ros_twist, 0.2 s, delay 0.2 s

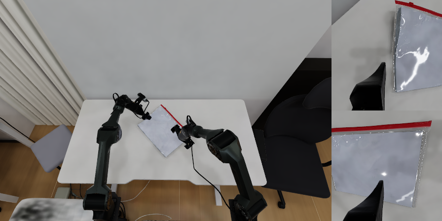R 386 -41 87, 24 17 -96, -70 -65 -29, 100. L 562 194 90, 15 -46 -87, -71 -66 23, 100. Camera -83 10 1103, 55 4 -83, 3 -100 -3

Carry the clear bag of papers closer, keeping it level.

right_twist: {linear: {x: 0.019, y: 0.015, z: -0.110}, angular: {x: -0.03, y: 0.05, z: 0.01}}
right_gripper: {position: 0.100}
left_twist: {linear: {x: 0.009, y: -0.049, z: -0.110}, angular: {x: 0.00, y: -0.13, z: -0.02}}
left_gripper: {position: 0.100}
